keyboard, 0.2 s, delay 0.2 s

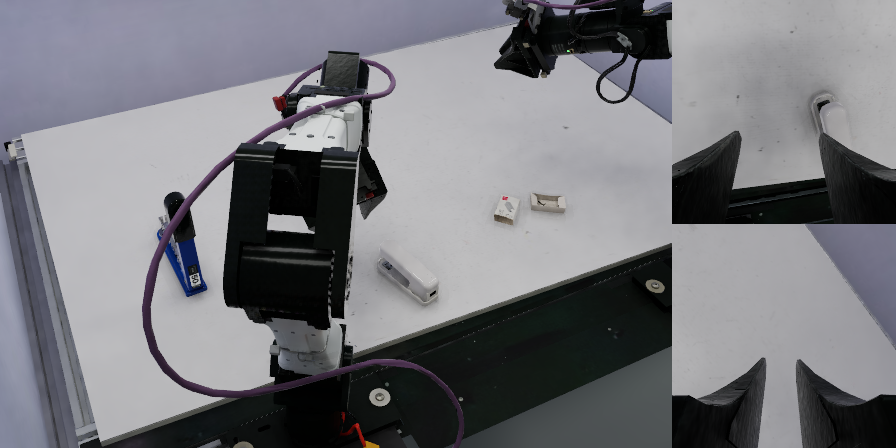R 266 553 1007, -77 37 52, 33 -46 82, 25. L 6 640 720, -6 86 51, 91 -16 38, 61. Camera 755, 0 67 74, 100 0 0

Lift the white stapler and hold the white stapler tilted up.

L> d18 f13 w5 k6 q2 l3 x1
